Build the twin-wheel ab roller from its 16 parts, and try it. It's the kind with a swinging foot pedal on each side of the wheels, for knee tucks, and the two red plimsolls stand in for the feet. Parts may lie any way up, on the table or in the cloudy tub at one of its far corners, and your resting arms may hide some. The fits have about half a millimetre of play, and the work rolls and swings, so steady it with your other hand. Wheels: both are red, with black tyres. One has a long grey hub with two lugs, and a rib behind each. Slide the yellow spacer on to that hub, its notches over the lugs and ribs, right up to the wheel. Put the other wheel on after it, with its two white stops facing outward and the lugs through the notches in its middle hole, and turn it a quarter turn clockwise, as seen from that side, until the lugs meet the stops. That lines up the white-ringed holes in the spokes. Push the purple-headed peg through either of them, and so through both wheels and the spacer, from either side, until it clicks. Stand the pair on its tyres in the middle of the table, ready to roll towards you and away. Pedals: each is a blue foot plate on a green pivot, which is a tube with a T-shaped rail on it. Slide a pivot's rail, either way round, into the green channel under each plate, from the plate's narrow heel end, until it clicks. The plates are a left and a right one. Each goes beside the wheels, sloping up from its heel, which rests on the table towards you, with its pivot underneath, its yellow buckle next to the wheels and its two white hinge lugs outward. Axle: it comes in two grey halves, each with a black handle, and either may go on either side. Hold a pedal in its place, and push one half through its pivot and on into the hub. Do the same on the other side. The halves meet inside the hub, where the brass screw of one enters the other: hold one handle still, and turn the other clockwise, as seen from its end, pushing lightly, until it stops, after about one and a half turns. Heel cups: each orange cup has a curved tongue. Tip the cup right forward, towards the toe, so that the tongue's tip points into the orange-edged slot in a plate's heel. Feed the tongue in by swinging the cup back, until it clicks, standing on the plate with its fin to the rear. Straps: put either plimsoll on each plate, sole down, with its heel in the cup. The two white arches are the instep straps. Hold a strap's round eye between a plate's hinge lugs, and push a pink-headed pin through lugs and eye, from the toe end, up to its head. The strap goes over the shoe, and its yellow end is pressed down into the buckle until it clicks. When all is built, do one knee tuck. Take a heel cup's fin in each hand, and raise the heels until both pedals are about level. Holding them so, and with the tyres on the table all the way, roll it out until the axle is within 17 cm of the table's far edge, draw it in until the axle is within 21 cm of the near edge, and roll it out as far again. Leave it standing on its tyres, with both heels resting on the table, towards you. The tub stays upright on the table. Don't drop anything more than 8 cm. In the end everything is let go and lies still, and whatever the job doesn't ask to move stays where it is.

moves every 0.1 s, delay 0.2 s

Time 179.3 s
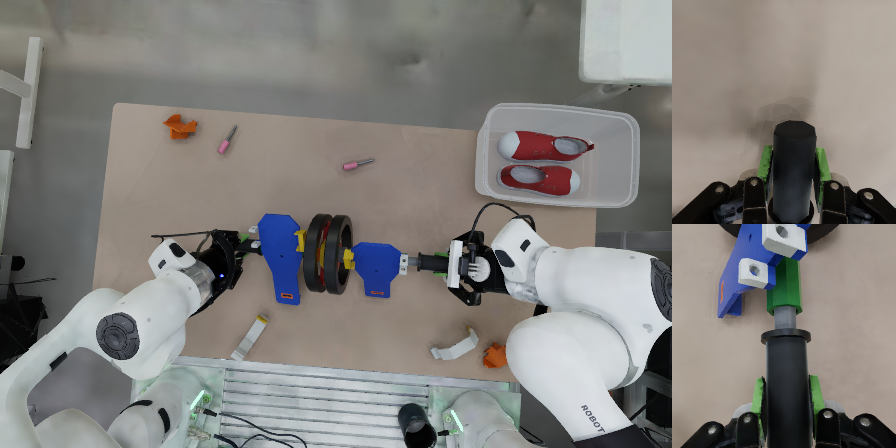C587 R549673236454589501505501600033e607570128 L443697244526588540495460592031e383571144

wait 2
R500501500500500500514
R500501500500500500511
R500501500500500500511
R501500501500500500505
R502500501
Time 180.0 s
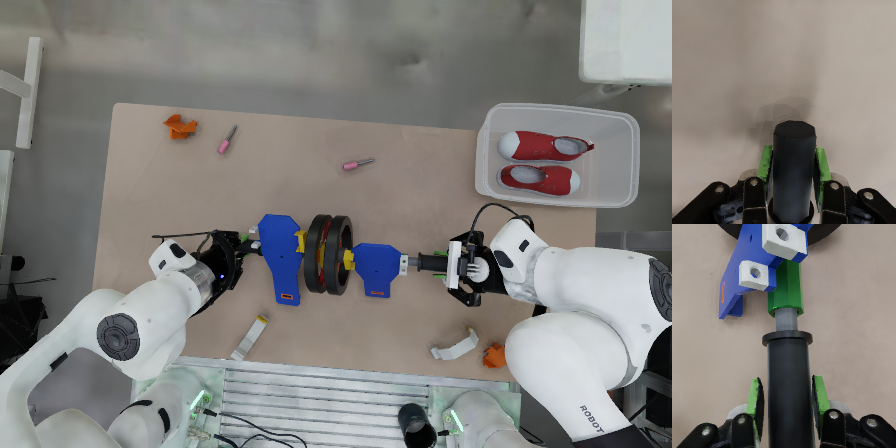C587 R548673236454589501505501600044e607570128 L443697244526588539495461592031e383571144

hold
hold
hold
hold
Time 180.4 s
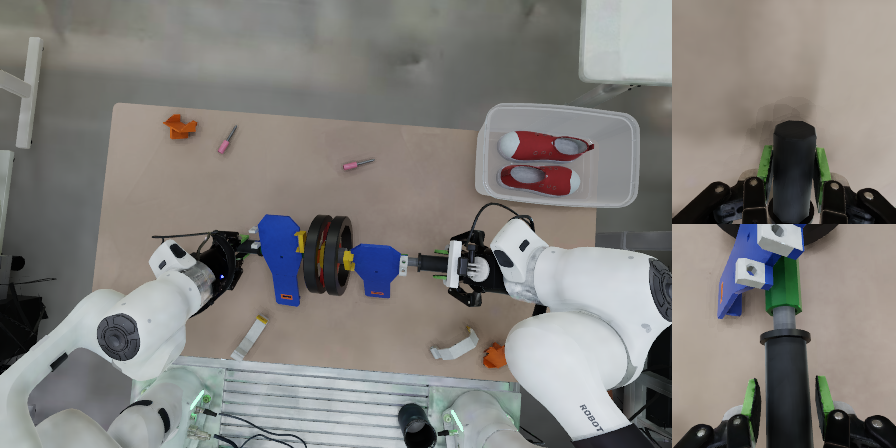C587 R549673236454589501505501600044e607570128 L443697244526588539495461592031e383571144

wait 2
R501499500499502506516
R502498499497504513516
R504499499497504516513
R502499499497503515500
R499499499497503514500
